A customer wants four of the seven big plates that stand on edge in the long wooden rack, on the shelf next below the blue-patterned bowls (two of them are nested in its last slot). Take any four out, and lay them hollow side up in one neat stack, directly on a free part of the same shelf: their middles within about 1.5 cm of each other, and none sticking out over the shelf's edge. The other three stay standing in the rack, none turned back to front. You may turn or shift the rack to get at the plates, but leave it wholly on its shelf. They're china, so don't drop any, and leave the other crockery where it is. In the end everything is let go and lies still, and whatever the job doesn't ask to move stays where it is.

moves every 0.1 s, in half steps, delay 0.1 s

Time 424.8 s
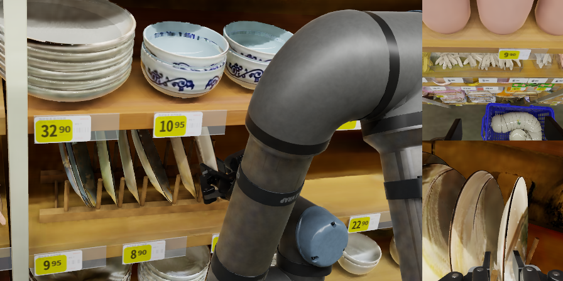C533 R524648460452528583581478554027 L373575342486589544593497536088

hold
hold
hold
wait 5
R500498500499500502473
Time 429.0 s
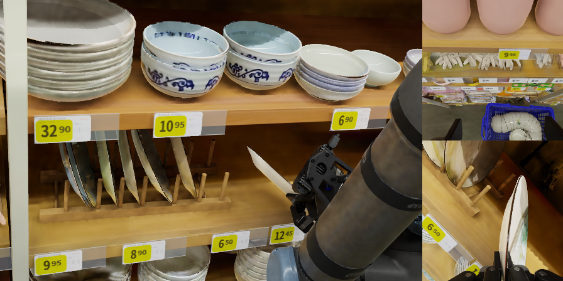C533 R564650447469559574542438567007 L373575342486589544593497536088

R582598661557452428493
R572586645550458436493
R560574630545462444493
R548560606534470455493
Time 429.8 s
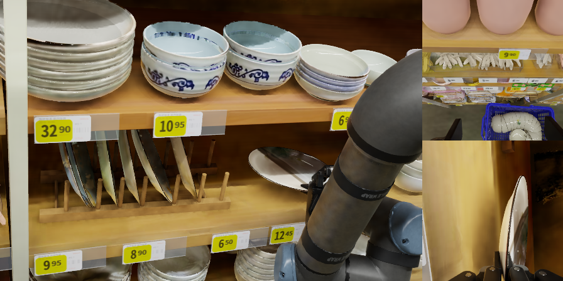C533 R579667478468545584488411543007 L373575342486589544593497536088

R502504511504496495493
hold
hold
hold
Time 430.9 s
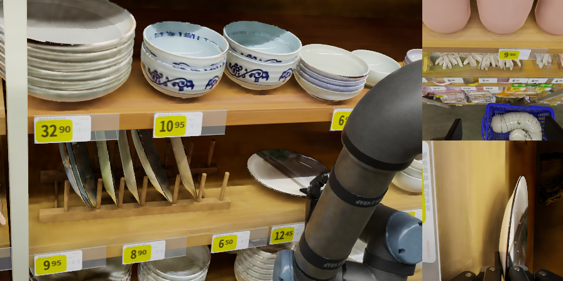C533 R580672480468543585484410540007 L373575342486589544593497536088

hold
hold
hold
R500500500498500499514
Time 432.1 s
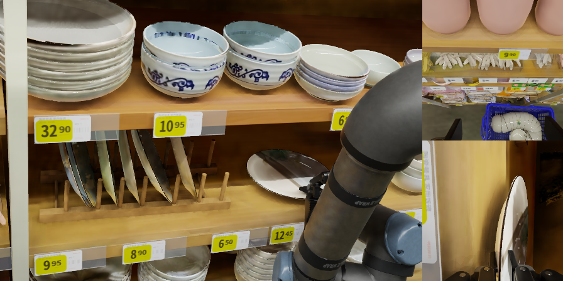C533 R580672480468542585484409539016 L373575342486589544593497536088

hold
hold
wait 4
R510492478
R517486455
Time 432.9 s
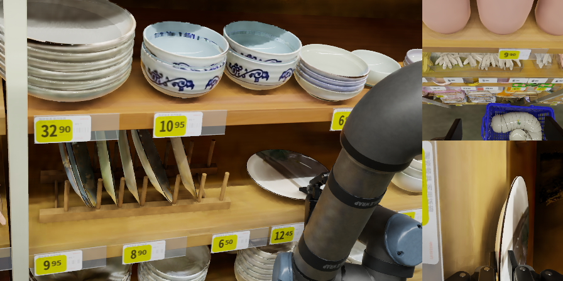C533 R580672480468542585484409539016 L373575342486589544593497536088

R525480433
R532474420
R529468406499500502500
R524464396498502506500
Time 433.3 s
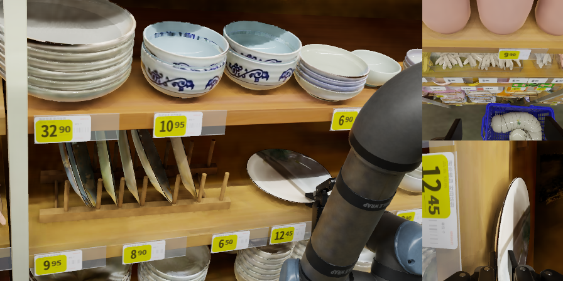C533 R582671474468543585485410540016 L373575342486589544593497536088

R502460398494504515500
R480456400491506524500
R447452409488510538500
R420448416484514549500
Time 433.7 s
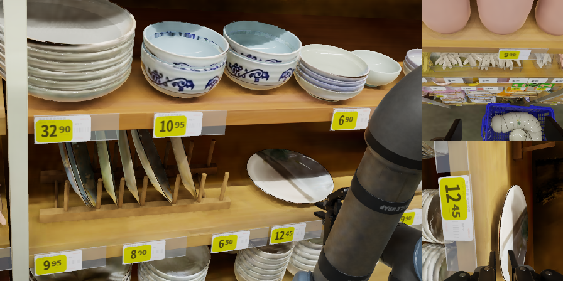C533 R584667461467543584490410542016 L373575342486589544593497536088

R385444425479518562500
R359442432474520574500
R330438440470522585500
R310438448469524593500
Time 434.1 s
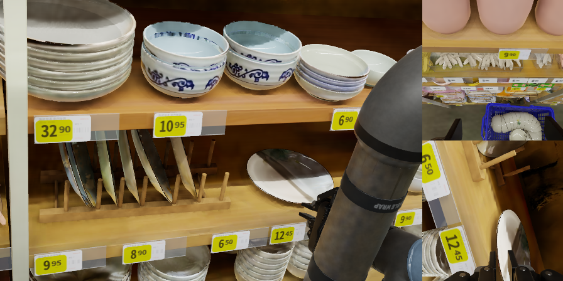C533 R571660452462541583515414549016 L373575342486589544593497536088

R300438457468526597500
R296440463468526597500
R308444470471524589500
R321450477471522581500
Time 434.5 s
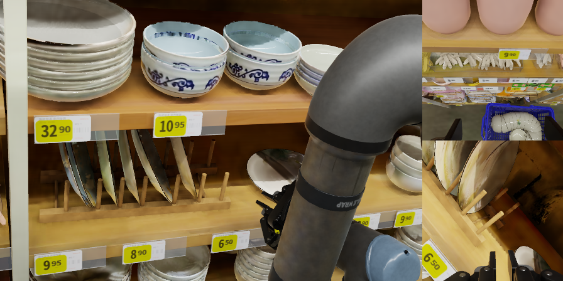C533 R548654446456536582551435556016 L373575342486589544593497536088

R346456483476518570500
R366462486479516561500
R395470490484512549500
R415476493487510540500
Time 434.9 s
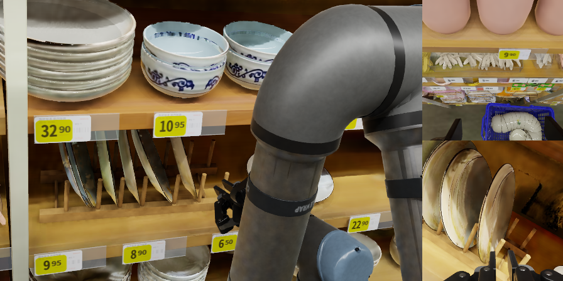C533 R528648444453531582572460556016 L373575342486589544593497536088

R439482496492508527500
R458486499495506519500
R477492500498502510500
R489496500
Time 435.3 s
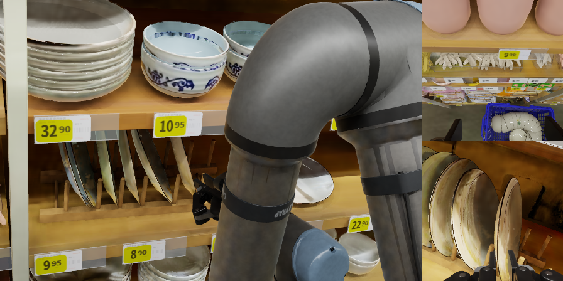C533 R520646444452528583579472555016 L373575342486589544593497536088

R496498500
hold
hold
hold
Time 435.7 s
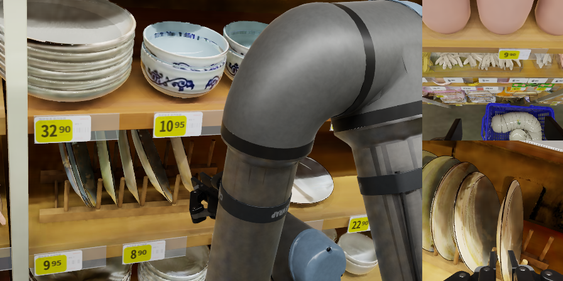C533 R519646444451527583579474555016 L373575342486589544593497536088

hold
R483508528501500498511
R467518558501500498511
R456526577499500497511
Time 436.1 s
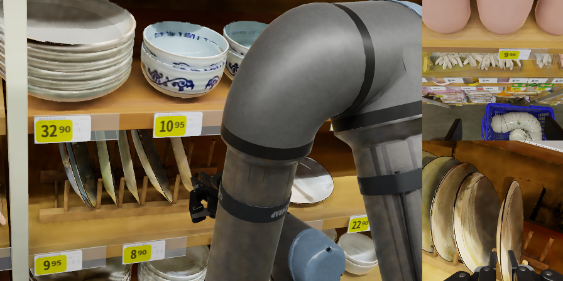C533 R519646444451527583579474555016 L373575342486589544593497536088

R450530586499500497511
R459524568
R471518549
R484510526
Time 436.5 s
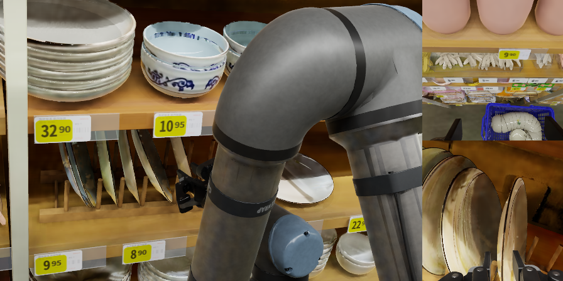C533 R514649454451528583579473555027 L373575342486589544593497536088

R494504511
hold
hold
hold
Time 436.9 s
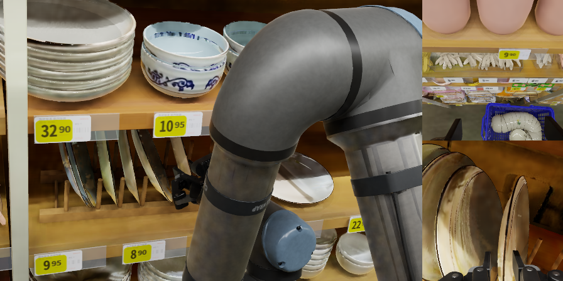C533 R512650456452528583579473555027 L373575342486589544593497536088

hold
R501500498500500500473
R503500499500500500473
R503500499500500500473
hold
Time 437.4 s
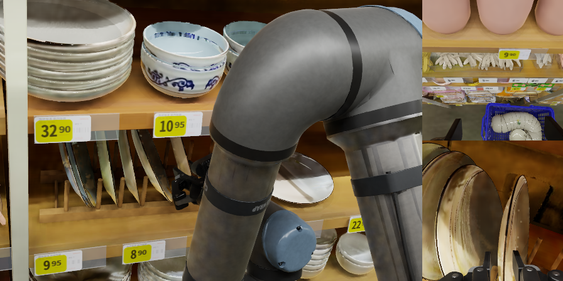C533 R512650456452528583579473555021 L373575342486589544593497536088

R500498500502500501485
R500498500502500501493
R500498500502502501493
R500500500500500500493
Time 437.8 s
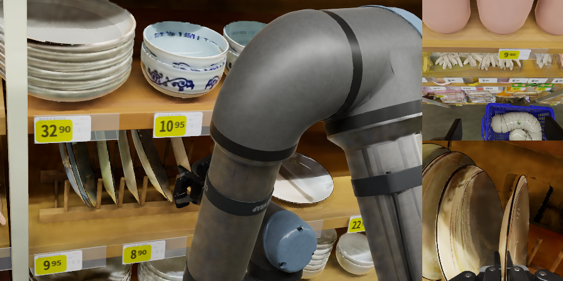C533 R512650456451528583579473555007 L373575342486589544593497536088

hold
hold
hold
R501486498488502508493
R503470497478506518493
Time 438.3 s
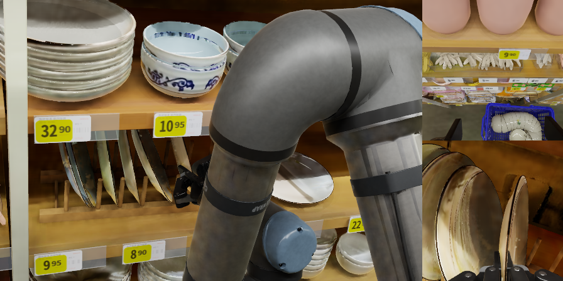C533 R512650456452528583579473555007 L373575342486589544593497536088

R511446487465510530493
R517428477454512538493
R523428455451512535493
R527434435449510528493
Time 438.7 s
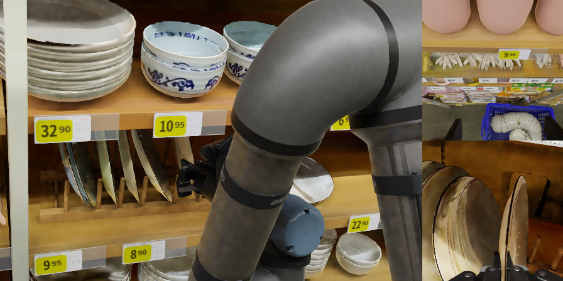C533 R513646455451532581582485555007 L373575342486589544593497536088

R532450403451510511493
R536466377451508499493
R537476358454506491493
R536482349456506487493
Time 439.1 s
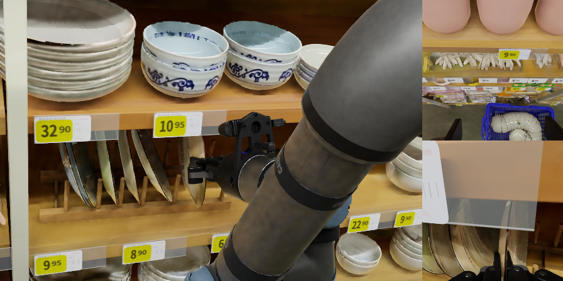C533 R517638444452547574585506552007 L373575342486589544593497536088

R536484349459504489493
R534486353463504490493
R536488377472502489493
R538492399479500488493
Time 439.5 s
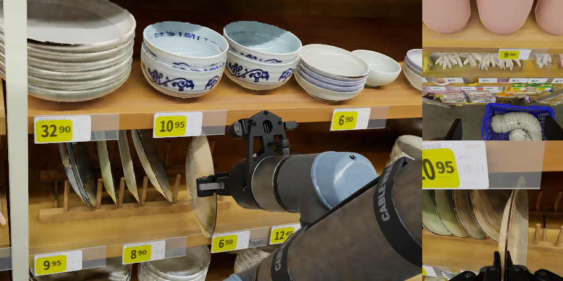C533 R520636429455560566586510550007 L373575342486589544593497536088

R554496431489494479493
R570500456496488471493
R596504489507480460493
R617508512515474450493
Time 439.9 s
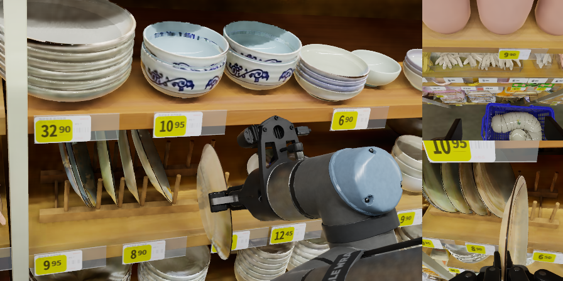C533 R527635417460569560586507550007 L373575342486589544593497536088

R635518549527466440493
R648526579539460431493
R651544615550454425493
R652558641558448421493
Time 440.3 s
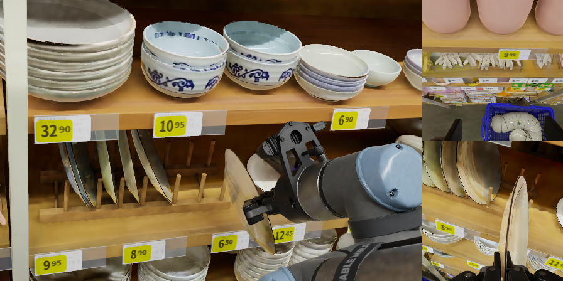C533 R542638421468571562577482561007 L373575342486589544593497536088

R642572661561444423493
R633582670561442423493
R622592676561442425493
R614596680560440426493
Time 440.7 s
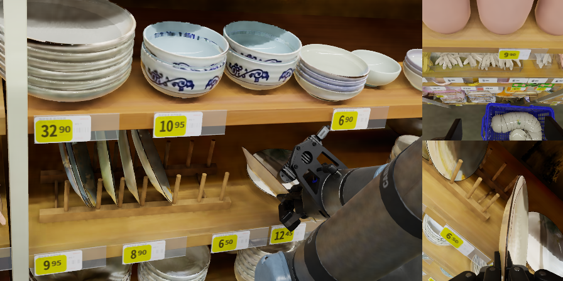C533 R559645440474564572551445566007 L373575342486589544593497536088

R604594676557442429493
R595592673555444433493
R581580654548452441493
R569568639542458450493
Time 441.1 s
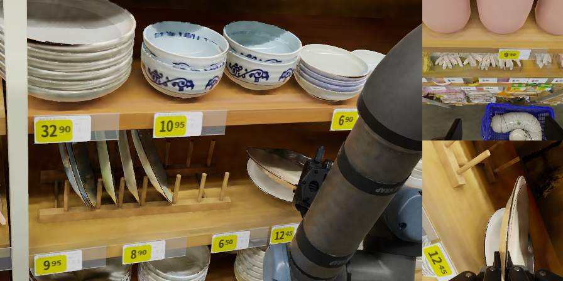C533 R571656462473554580515420558007 L373575342486589544593497536088

R553554614534466460493
R543542595527472468493
R530530569520480475493
R522520549513486482493
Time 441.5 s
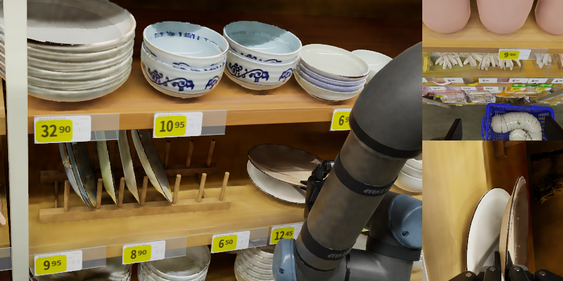C533 R578664476469546583491412546007 L373575342486589544593497536088

R511510528508492490493
R504504512503496497493
R500500504
hold
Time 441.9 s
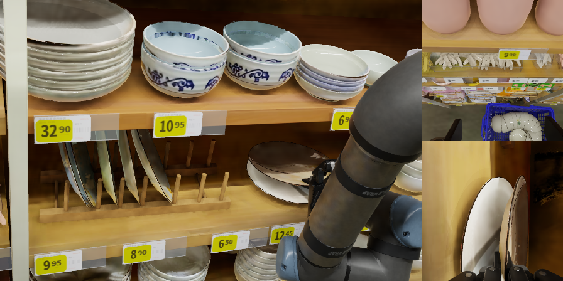C533 R580665481468545584484411542007 L373575342486589544593497536088

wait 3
R503518499
R503538497504500500493
R503534497
R503524499
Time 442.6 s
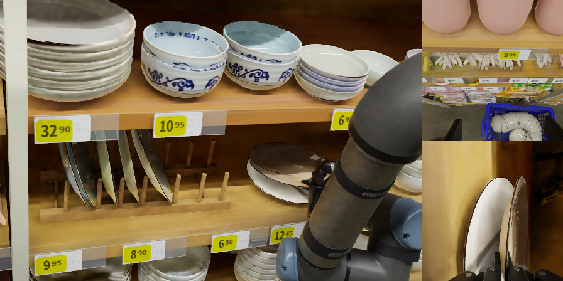C533 R580667480468544584485410542007 L373575342486589544593497536088

R503512499
R500504500
hold
hold
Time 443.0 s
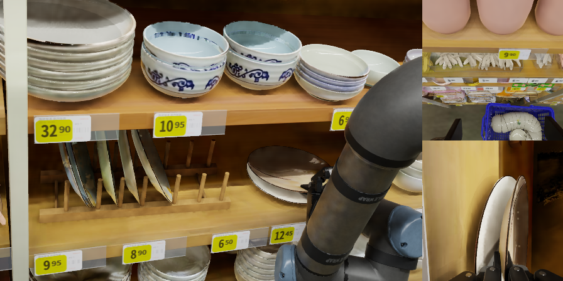C533 R580669480468543584485410540007 L373575342486589544593497536088

hold
R500500500498500499514
R500500500498500499509
R500500500498500499509
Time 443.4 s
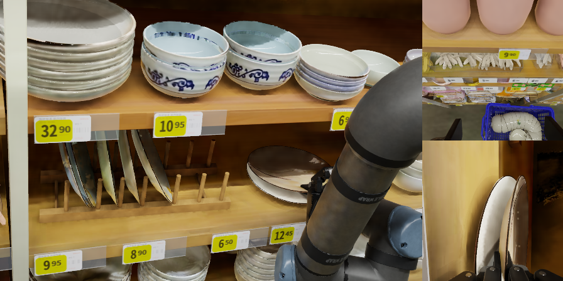C533 R580669480468543584485410540007 L373575342486589544593497536088

R500498500500500500509
hold
hold
hold
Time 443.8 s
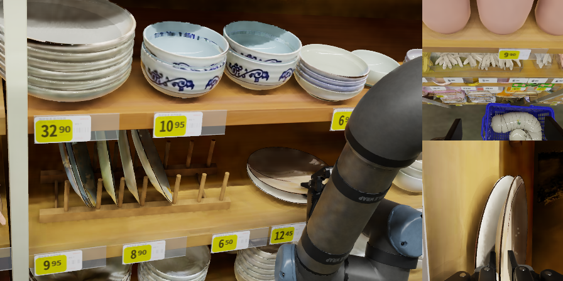C533 R580669480468544584484410541016 L373575342486589544593497536088

hold
R509490476
R516480453
R526470431
R536464417
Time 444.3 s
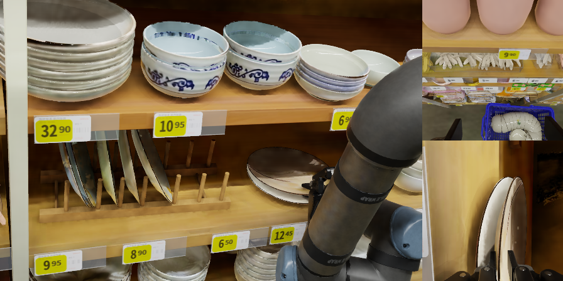C533 R581668478468543584485410541016 L373575342486589544593497536088

R529460406499502502500
R521456399498502506500
R489454398494506515500
R463454399491508524500
